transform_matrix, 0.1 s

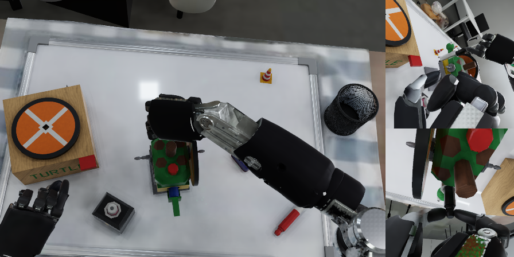R 451 94 168, 47 29 -83, -52 86 0, 10, tips 18 30 145, 0 63 138, -6 41 89, -15 37 86, -37 37 81. L 301 245 180, 79 -55 -26, -10 -54 84, 26, tips 41 21 135, 56 70 124, 45 47 85, 53 47 79, 68 35 63. Camera 133 65 881, 39 -3 -92, 12 -99 8
right matrix: -0.715 -0.517 0.471 0.451 -0.430 0.856 0.286 0.094 -0.551 0.002 -0.834 0.168; gripper: 0.010; thumb: 0.018 0.030 0.145; index: 0.000 0.063 0.138; middle: -0.006 0.041 0.089; ring: -0.015 0.037 0.086; little: -0.037 0.037 0.081
left matrix: 0.601 -0.102 0.792 0.301 0.638 -0.536 -0.553 0.245 0.481 0.838 -0.257 0.180; gripper: 0.026; thumb: 0.041 0.021 0.135; index: 0.056 0.070 0.124; middle: 0.045 0.047 0.085; ring: 0.053 0.047 0.079; little: 0.068 0.035 0.063

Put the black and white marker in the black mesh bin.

right matrix: -0.712 -0.517 0.475 0.452 -0.429 0.856 0.289 0.093 -0.556 0.002 -0.831 0.199; gripper: 0.000
left gripper: 0.031; thumb: 0.041 0.022 0.135
